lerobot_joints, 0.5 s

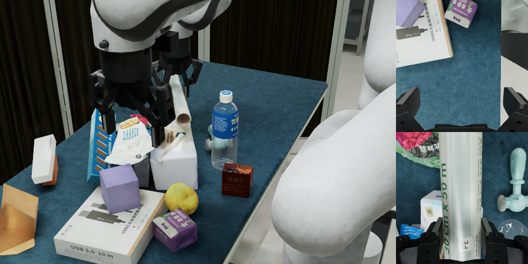R joints 5 2 2 -136 0 137 16, 493 -190 174, -1 0 -100, -82 -58 1, 35. L joints -1 -41 -1 -154 -1 112 44, 324 237 310, -1 -1 -100, -100 1 1, 85. Camera -87 796 703, 40 -77 -49, -89 -46 0
{"right_j1.pos": 4.7, "right_j2.pos": 1.8, "right_j3.pos": 2.2, "right_j4.pos": -136.1, "right_j5.pos": 0.4, "right_j6.pos": 137.3, "right_j7.pos": 16.2, "right_grip.pos": 41, "left_j1.pos": -1.1, "left_j2.pos": -41.2, "left_j3.pos": -0.7, "left_j4.pos": -153.9, "left_j5.pos": -0.8, "left_j6.pos": 112.0, "left_j7.pos": 44.1, "left_grip.pos": 100}

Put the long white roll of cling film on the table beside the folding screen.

{"right_j1.pos": 2.9, "right_j2.pos": 2.9, "right_j3.pos": 1.4, "right_j4.pos": -133.6, "right_j5.pos": 0.6, "right_j6.pos": 136.0, "right_j7.pos": 13.6, "right_grip.pos": 0, "left_j1.pos": -1.1, "left_j2.pos": -41.2, "left_j3.pos": -0.7, "left_j4.pos": -153.9, "left_j5.pos": -0.8, "left_j6.pos": 112.0, "left_j7.pos": 44.1, "left_grip.pos": 100}
